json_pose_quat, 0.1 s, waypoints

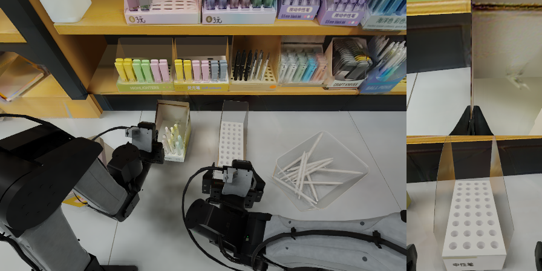R 246 -58 92, 96 -12 -27, -12 -99 1, 98. L 379 171 63, 96 -16 -21, -16 -99 0, 2. Camera 25 20 581, 56 0 -83, 0 -100 0
{"right": {"position": [0.246, -0.058, 0.092], "rotation": [0.039, 0.796, -0.046, 0.602], "gripper": 0.098}, "left": {"position": [0.379, 0.171, 0.063], "rotation": [0.049, 0.776, -0.063, 0.625], "gripper": 0.002}}

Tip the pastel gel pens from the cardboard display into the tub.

{"right": {"position": [0.246, -0.058, 0.091], "rotation": [0.040, 0.794, -0.042, 0.605]}, "left": {"position": [0.379, 0.170, 0.062], "rotation": [0.051, 0.777, -0.063, 0.624], "gripper": 0.000}}
